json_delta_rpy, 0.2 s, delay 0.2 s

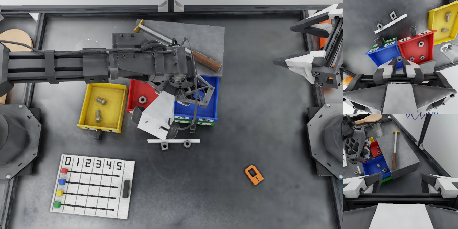R 141 -220 265, 40 68 -62, 87 -50 1, 76. L 97 -8 117, 15 -2 -99, 40 91 5, 18. Camera -127 -1 688, 29 1 -96, 0 -100 -1

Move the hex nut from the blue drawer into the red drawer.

{"left": {"position": {"x": 3.3, "y": 14.8, "z": -8.2}, "rotation": {"roll": 0.4, "pitch": 0.2, "yaw": -2.5}, "grip": 0.00}}
